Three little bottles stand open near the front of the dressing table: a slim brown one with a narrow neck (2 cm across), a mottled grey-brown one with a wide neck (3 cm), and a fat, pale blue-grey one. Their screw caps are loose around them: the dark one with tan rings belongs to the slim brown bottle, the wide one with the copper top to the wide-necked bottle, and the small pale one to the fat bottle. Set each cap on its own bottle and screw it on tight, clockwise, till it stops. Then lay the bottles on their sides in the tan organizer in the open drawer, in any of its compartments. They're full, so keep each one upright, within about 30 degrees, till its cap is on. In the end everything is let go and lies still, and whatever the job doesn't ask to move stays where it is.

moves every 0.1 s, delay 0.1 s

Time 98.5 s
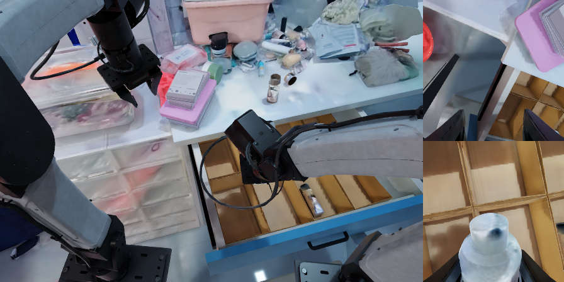C554 R525641329503589546600494506040 L459599350503599510575492566045

R522520471469488498490 L499492502503438492500
R521520472469488499490 L500492501503439492500
R520529472468488499490 L500492502503439492500
R521537470468488499490 L500492501503438492500
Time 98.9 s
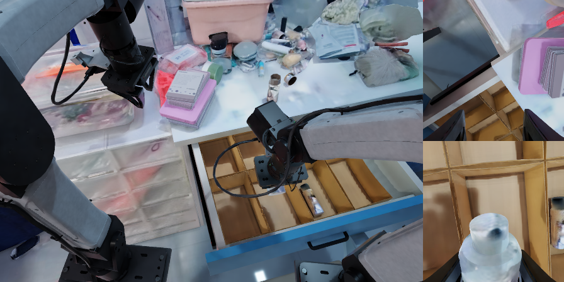C554 R532645324500597523599496514040 L459599351503599511525489596045

R514545473475489499490 L500492501504455494500
R507547479482491500490 L500492501504472496500
R501538486489493501490 L500492501504486498500
R500537489493496501490 L499492500504492499500
